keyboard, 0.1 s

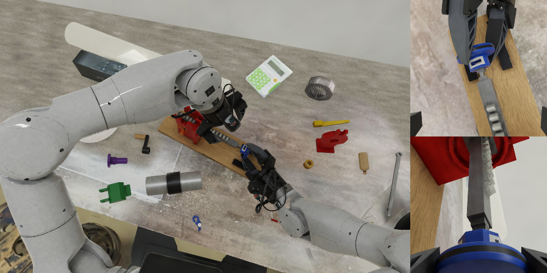R 142 870 312, -53 15 83, 19 -94 29, 56. L 66 730 332, 35 94 -2, -71 25 -66, 89. Camera 965, 0 92 39, 100 0 0

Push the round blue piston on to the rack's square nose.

R> a2 w2 x41
